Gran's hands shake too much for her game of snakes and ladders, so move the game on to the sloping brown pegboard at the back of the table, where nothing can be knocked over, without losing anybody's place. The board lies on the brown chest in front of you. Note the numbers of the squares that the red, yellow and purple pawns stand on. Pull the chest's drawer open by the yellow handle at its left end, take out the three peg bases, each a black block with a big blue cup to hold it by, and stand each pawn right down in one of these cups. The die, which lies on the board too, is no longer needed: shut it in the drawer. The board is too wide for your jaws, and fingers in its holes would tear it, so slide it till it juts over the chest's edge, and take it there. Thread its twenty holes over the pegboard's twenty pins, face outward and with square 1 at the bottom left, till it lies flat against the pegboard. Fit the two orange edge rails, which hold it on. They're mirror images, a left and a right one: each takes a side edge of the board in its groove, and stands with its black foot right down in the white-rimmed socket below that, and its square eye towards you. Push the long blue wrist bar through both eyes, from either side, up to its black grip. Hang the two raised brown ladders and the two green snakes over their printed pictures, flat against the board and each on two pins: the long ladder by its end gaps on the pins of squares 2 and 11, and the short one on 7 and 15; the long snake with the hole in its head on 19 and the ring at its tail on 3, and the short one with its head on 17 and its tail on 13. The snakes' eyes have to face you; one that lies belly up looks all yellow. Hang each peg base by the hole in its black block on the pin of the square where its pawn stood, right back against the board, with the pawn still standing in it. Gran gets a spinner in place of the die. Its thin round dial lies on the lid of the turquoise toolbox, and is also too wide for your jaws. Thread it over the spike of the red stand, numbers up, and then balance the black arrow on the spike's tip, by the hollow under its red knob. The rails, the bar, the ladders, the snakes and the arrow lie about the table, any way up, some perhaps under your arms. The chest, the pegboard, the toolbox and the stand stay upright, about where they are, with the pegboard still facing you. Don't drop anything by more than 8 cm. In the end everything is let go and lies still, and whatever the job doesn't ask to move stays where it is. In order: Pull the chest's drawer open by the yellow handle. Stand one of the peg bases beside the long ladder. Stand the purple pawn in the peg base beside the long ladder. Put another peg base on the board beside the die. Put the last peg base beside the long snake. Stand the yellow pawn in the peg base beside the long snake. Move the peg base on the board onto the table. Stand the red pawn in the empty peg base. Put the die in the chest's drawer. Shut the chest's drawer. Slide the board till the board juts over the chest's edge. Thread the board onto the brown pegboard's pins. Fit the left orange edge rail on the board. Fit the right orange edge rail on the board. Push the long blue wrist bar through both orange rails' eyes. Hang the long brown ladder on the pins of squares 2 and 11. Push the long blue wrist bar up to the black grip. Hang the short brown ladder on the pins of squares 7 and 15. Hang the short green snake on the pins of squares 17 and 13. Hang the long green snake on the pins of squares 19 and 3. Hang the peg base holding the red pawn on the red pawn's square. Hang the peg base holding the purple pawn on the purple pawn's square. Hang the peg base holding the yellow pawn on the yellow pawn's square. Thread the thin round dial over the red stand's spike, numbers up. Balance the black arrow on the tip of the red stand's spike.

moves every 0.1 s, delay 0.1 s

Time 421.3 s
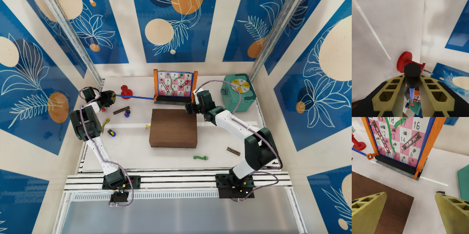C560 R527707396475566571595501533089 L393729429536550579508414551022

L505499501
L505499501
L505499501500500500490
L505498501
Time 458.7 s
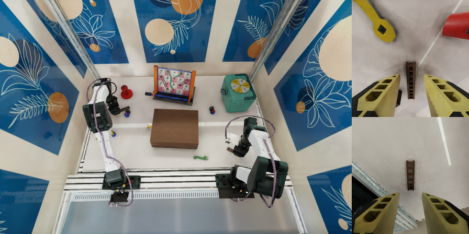C560 R587736333500600499550501586040 L396745403501600499455501589043

L500506500
L500505500
L500503501
L500503501
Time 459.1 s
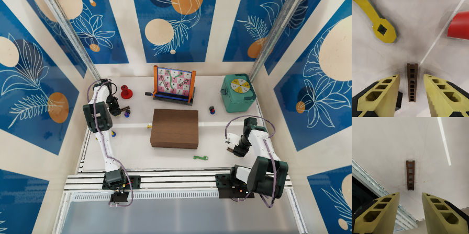C560 R587736333500600499550501586040 L396746403501600498455502589043

L500503501
L500503501
L500503501
L500503501
L500503501
L500502501
hold
L500501500500500500460
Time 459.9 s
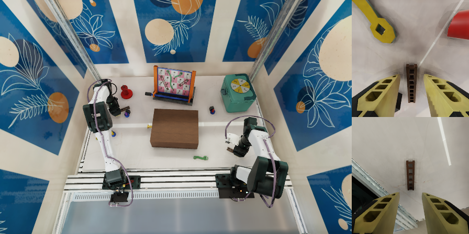C560 R587736333500600499550501586040 L396746403501600499455501589043

L500501500500500500460
L501501500500500500479
L501501500500500500484
L500501499500500500484
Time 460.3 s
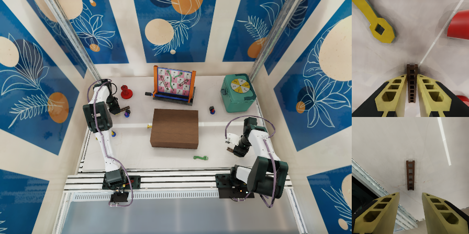C560 R587736333500600499550501586040 L396746403501600499455501589017

L500501499500500500484
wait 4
L499488506503500500490
L497475513506500501490
L497460520510503502490
L497445528514506504490
L501439529517512505490
L505437527518516506490
L508436526519519507490
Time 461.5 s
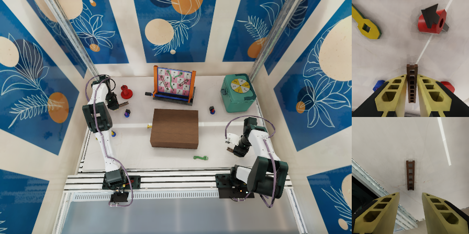C560 R587736333500600499550501586040 L394739410498600508460492591017

L511433532523521509490
L515434535524522510490
L517438535524522511490
L517443533523522511490
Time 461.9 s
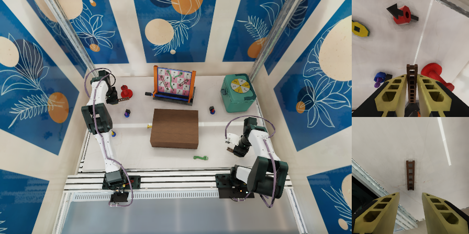C560 R587736333500600499550501586040 L397728416495597523479477595017

L518446531523521511490
L519445531524521512490
L521442531525521513490
L523439532526521513490
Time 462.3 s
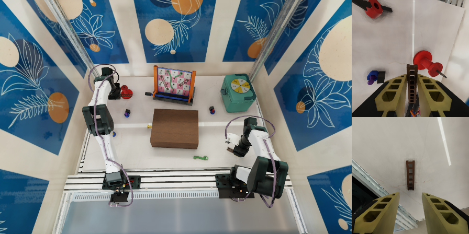C560 R587736333500600499550501586040 L403722422494593536500464593017

L524437533527521514490
L526437531527521514490
L527438530527521514490
L530437528527521514490
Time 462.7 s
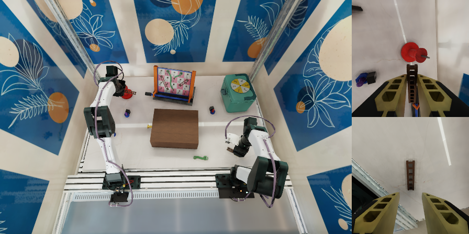C560 R587736333500600499550501586040 L409716427493587549520453586017

L531436527528520514490
L534435525529520515490
L535433523529520515490
L538432522530519515490
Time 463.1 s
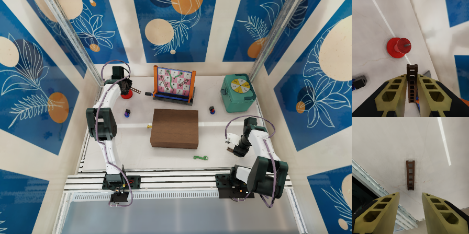C560 R587736333500600499550501586040 L420711432495578562545446571017

L539431520530519514490
L541433517531519514490
L543433514531519514490
L545435511531518514490
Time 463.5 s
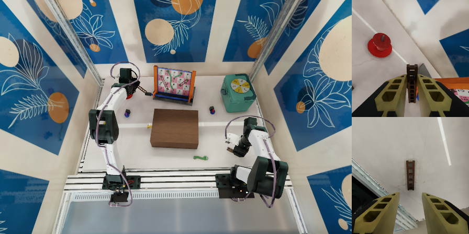C560 R587736333500600499550501586040 L433707434500568573564444552017

L547434509531518514490
L534436509528512509490
L520438510524508505490
L522440507524508505490
